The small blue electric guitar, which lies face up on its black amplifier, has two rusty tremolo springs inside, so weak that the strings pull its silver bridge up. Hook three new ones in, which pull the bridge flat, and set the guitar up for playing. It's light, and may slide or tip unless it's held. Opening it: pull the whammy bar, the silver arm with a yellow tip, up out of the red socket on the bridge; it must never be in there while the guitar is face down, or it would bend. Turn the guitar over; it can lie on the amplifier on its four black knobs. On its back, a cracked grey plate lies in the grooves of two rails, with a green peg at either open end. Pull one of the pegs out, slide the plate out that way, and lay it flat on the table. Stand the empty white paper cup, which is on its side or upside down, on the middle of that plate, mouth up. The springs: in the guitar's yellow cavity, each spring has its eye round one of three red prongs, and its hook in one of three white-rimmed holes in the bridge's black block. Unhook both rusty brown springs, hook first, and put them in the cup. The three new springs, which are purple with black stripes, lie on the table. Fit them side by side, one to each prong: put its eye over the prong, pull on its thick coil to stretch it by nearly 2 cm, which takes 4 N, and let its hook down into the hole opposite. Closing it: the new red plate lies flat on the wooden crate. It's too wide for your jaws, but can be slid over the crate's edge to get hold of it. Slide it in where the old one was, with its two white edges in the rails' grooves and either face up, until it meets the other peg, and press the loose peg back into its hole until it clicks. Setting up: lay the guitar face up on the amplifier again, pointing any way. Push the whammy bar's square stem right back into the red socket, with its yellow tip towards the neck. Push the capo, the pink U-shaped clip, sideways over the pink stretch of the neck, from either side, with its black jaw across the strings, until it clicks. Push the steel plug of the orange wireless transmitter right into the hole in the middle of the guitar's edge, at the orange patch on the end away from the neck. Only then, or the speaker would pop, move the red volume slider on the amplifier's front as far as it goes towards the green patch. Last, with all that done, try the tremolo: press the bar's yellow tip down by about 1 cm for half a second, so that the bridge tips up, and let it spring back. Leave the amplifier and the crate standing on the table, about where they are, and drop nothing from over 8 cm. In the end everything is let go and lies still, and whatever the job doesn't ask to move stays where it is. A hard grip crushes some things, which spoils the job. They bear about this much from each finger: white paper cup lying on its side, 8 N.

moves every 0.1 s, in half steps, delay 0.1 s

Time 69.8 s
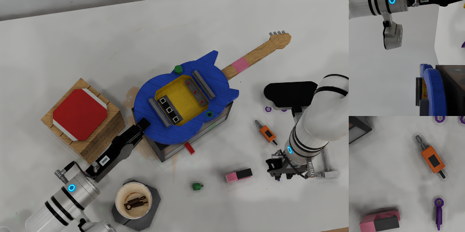C573 R556750292499599487600502506017e581620298 L487722313570500571500600500018e426675230

R502548518
R502542504
R498528496
R498518496
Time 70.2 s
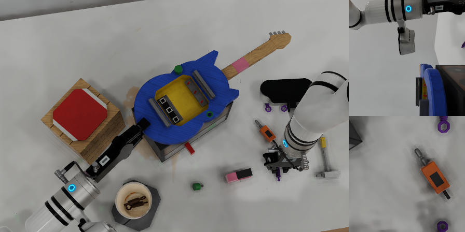C573 R557758296499599486600501505017e581628298 L487722313570500571500600500018e426675230

R498508498
R498504498
hold
hold
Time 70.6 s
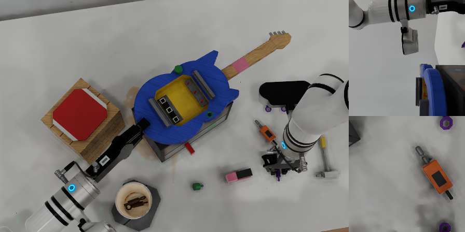C573 R557759295499599486600501505017e580630297 L487722313570500571500600500018e426675230

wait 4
R500500500500500500483
R500500500500500500483
R500500500500500500493
R500500500500500500493
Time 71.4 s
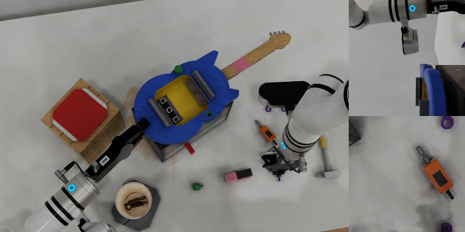C573 R556760295499599486600501505008e580630298 L487722313570500571500600500018e426675230

R500500500500500500493
R500486500
R500474500
R491452509502506500493
R485440515502512500493
R463420531504520500493
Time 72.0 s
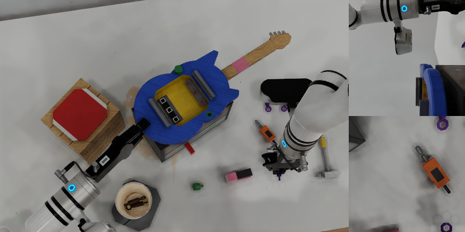C573 R555753295499599486600502501008e580624298 L487722313570500571500600500018e426675230

R446406541504532500493
R431398548504534502493
R433398546504536500493
R431400548504538502493
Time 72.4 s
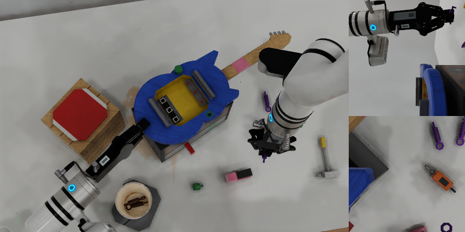C573 R544735302495599488597502477008e577611298 L487722313570500571500600500018e426675230

R427402551506538503493
R422410557504542502493
R414416558504542504493
R408442561502544504493
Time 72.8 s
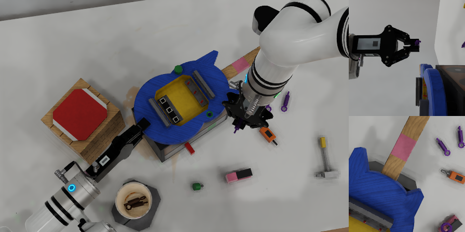C573 R529717312490599492585504447008e570602296 L487722313570500571500600500018e426675230

R399462563499544506493
R406496557497542506493
R417522552495538506493
R445536533496526504493
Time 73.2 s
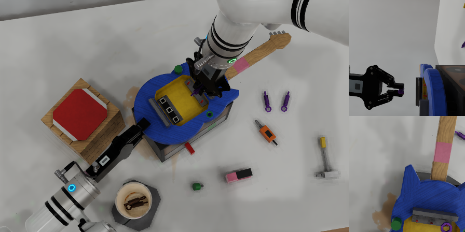C573 R511711327484599496562507422008e559604297 L487722313570500571500600500018e426675230

R466538515496514502493
R486530503496506500493
R494524497
R499514494
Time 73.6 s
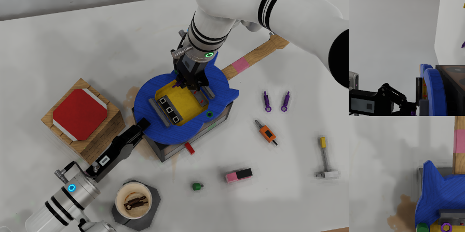C573 R504717331483598496554506416008e551613298 L487722313570500571500600500018e426675230

R500504498
hold
hold
hold
